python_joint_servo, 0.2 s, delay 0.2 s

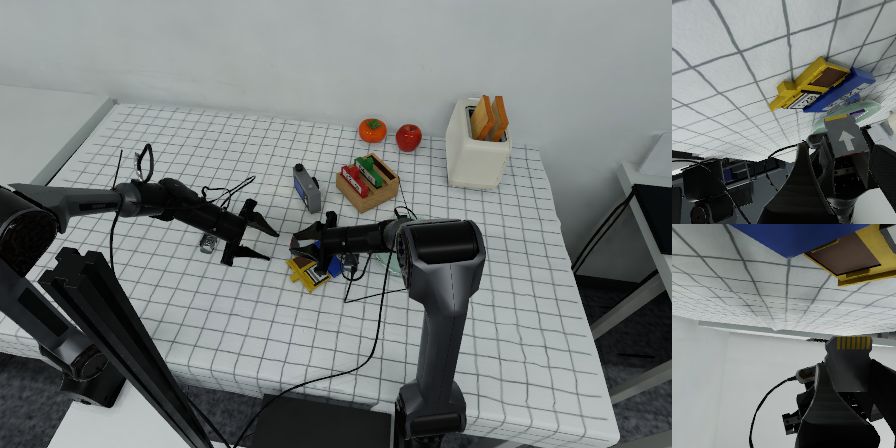R joints 15 111 -52 91 60 32, 303 -18 89, 5 91 -40, -99 0 -12, 31. L joints -19 96 -50 -71 45 -42, 282 42 102, 11 -75 -65, 94 -14 32, 47. Camera -158 -172 766, 61 9 -78, 16 -99 1
right.servo_j([0.256, 1.945, -0.904, 1.591, 1.047, 0.559])
right.gripper.move(0.031)
left.servo_j([-0.334, 1.679, -0.866, -1.231, 0.789, -0.728])
left.gripper.move(0.047)

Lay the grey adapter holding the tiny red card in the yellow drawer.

right.servo_j([0.260, 1.943, -0.915, 1.612, 1.072, 0.556])
right.gripper.move(0.000)
left.servo_j([-0.169, 1.899, -0.909, -1.449, 1.089, -0.579])
left.gripper.move(0.048)
